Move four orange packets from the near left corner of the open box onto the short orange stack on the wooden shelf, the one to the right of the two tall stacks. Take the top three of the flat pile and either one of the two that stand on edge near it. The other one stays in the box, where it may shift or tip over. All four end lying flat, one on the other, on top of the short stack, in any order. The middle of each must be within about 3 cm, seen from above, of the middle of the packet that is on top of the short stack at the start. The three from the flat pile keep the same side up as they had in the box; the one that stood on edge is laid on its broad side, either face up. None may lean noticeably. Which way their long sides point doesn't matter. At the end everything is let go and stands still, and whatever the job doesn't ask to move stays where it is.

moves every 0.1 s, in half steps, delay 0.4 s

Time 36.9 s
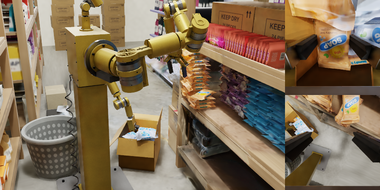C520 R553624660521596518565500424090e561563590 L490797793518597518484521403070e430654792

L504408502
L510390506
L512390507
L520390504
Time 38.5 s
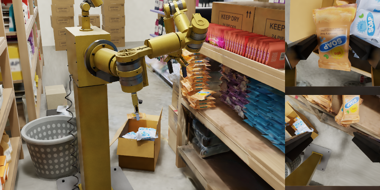C520 R553624660521596518565500424090e561563590 L494741785511597523512522403070e434642808

L521458437498466499490
L523458438498466499490
L523458438498466499490
L521458437498464499490
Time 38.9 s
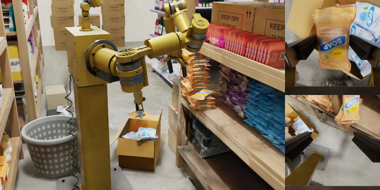C520 R553624660521596518565500424090e561563590 L497732774505597526538522410070e445644797

L521458437499464497490
L522460436499466497490
L521460437498466499490
L521460437498464499490
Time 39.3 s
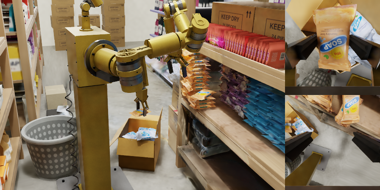C520 R553624660521596518565500424090e561563590 L500724763498597526561522424070e455643784

L520460437498464499490
L520460437498466499490
L520460437500466500490
L520460437500464500490
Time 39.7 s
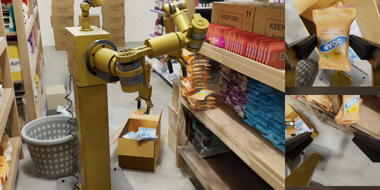C520 R553624660521596518565500424090e561563590 L503716751492597524580521443070e463640771

L520460437498464499490
L523454427498474499490
L527448418501482498490e538430440
L518466447501490498490e524450467
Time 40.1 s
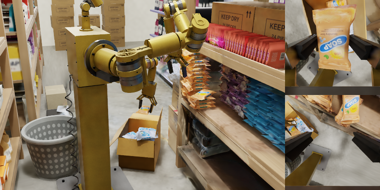C520 R553624660521596518565500424090e561563590 L507709739485597521592521467070e470634759

L511484489
L504496502
hold
hold
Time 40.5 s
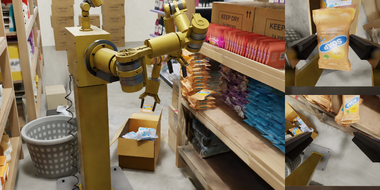C520 R553624660521596518565500424090e561563590 L510700724482597517597521485070e476624748

hold
hold
R501514509e500508506
R503550536502494496500e499532517
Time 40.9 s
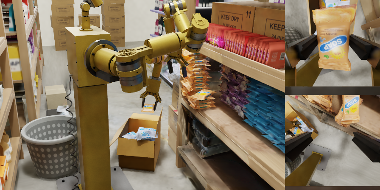C520 R553624660521596518565500424090e561563591 L511699724482597517597520486070e477622747

R499596566503484493500e496566531
R485636589504474491500e492596540
R462666603506466490500e484618543
R431678610511460489500e475634539
R398674607515454491500e463640532
R365658598518452494500e453638524
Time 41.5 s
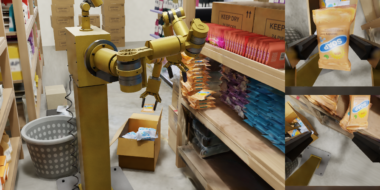C520 R554637670524594522571498429090e560572594 L511699724482597517597520486070e477622747

R347630582519452497500e447626517
R344600563518456499500e446606510
R368568543515468500500e455580505
R413538523508480501500e469548502
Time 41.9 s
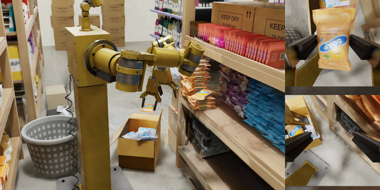C520 R541670694524589540588497453090e555597602 L511699724482597517597520486070e477622747

R460516507504492502500e487520501
R489504500
hold
hold
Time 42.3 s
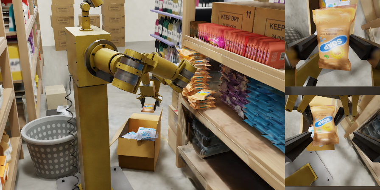C520 R514687707513582555598499479090e546616604 L511699724482597517597520486070e477622747

hold
hold
R499518513e490508504
R501554535e472526510
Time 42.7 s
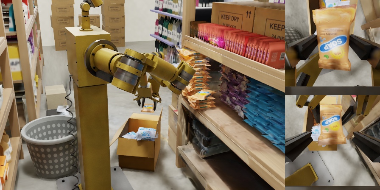C520 R511688708511582557598499482090e544618604 L511699724482597517597520486070e477622747

R498564536498498499500e468530510
R494538515e480518507
R495510502
hold
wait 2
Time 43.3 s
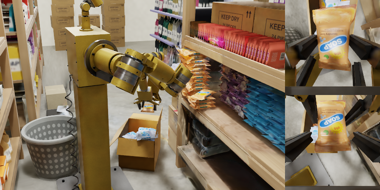C520 R511697713511582557598499482090e541622605 L511699724482597517597520486070e477622747

R500500500500500500460
R500500500500500500460
R500502500500500500460
R500500500500500500460
R500500500500500500460
